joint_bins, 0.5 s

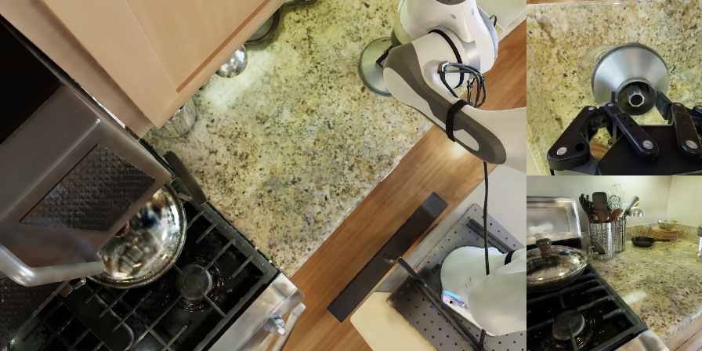R joints -16 -4 -2 -127 0 123 -17, 492 -160 211, 0 -1 -100, 3 100 -1, 56. Camera 403 317 1343, 9 -9 -99, -69 -72 0

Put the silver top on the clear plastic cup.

128 128 128 128 129 128 128 45
